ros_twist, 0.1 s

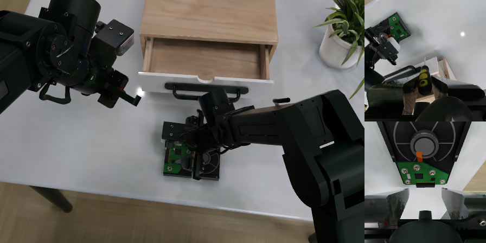R 370 33 62, 1 56 -83, -100 2 0, 57. L 383 162 316, 35 -18 -92, 46 89 1, 19. Camera 81 12 817, 44 3 -90, 9 -100 1

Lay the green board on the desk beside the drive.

right_twist: {linear: {x: -0.004, y: -0.004, z: -0.001}, angular: {x: 0.00, y: 0.00, z: 0.00}}
right_gripper: {position: 0.058}
left_twist: {linear: {x: 0.000, y: 0.000, z: 0.000}, angular: {x: 0.00, y: 0.00, z: 0.00}}
left_gripper: {position: 0.000}
